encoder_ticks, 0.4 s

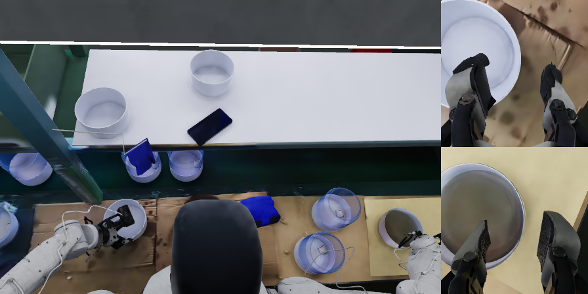R joints -51 13 10 -62 55 11 12, 200 -878 148, 30 -58 -76, -93 -34 -11, 50. L joints 1 7 22 -127 32 -27 -26, 286 270 151, 26 -50 -83, -89 -45 0, 50. Camera -7 26 1354, 47 -9 -88, -6 -100 7
1466,2202,2164,1338,2679,2174,2185,50,2057,2122,2294,607,2418,1746,1749,50

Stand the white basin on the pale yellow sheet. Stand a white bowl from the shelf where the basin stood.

done
